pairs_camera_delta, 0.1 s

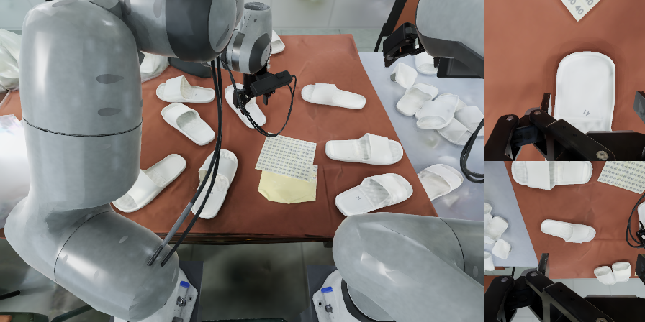R 322 -188 512, 3 11 99, -100 -2 3, 87. L 43 -183 936, 2 59 81, -87 41 -28, 87. Camera 710, -2 -58 -81

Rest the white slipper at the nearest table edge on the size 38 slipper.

L: position x=+1 y=+10 z=+14 grip=+1
